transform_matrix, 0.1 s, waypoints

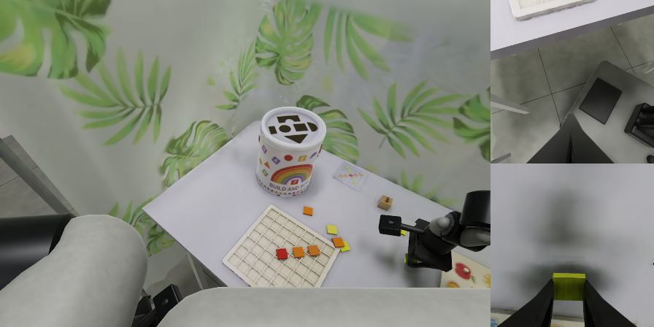R 309 -348 37, 0 0 -100, 89 -46 0, 24. L 185 189 26, 38 -59 -71, -84 -54 0, 0. Base. Camera 66 58 619, 69 0 -72, 0 -100 0
right matrix: 0.464 0.886 0.003 0.309 0.886 -0.464 0.000 -0.348 0.001 0.002 -1.000 0.037; gripper: 0.024
left matrix: 0.380 -0.845 0.377 0.185 -0.599 -0.535 -0.595 0.189 0.704 0.000 -0.710 0.026; gripper: 0.000
base: 0.000 0.000 0.000

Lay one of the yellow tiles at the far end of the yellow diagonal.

right matrix: 0.422 0.907 0.013 0.321 0.907 -0.422 -0.009 -0.327 -0.003 0.016 -1.000 0.050; gripper: 0.021
left matrix: 0.384 -0.844 0.375 0.185 -0.601 -0.537 -0.592 0.189 0.701 0.002 -0.713 0.025
